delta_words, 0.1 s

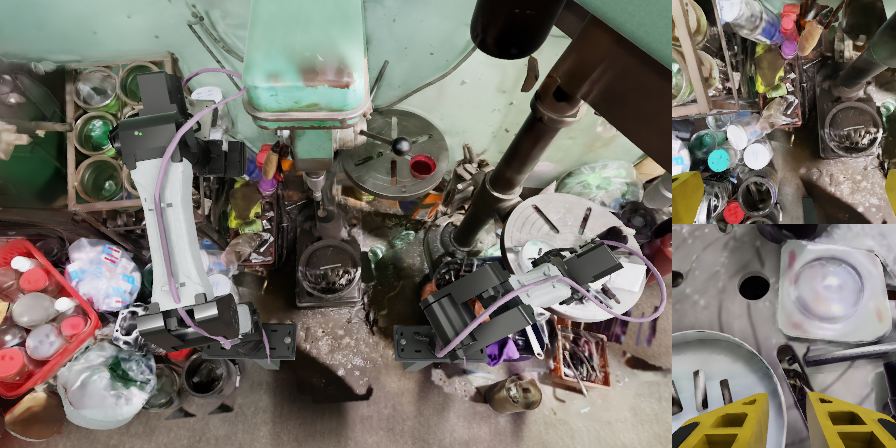R 527 808 293, 55 75 37, 55 0 -83, 19. L -235 584 436, -1 86 51, 100 2 -1, 94. Camera 1288, 1 89 46, 100 -1 0

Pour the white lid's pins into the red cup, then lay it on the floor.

R down 1 tipaway 0 close 1 L right 0
